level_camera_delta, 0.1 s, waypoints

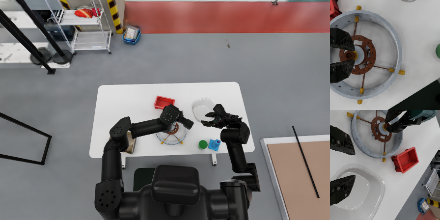R 280 1064 410, -50 77 40, 63 0 78, 45. L 68 1133 382, 0 100 0, -53 0 -85, 20. Camera 1227, 1 91 41, 100 -2 0

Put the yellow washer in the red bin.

R500499500500500500498 L504495496500481499480
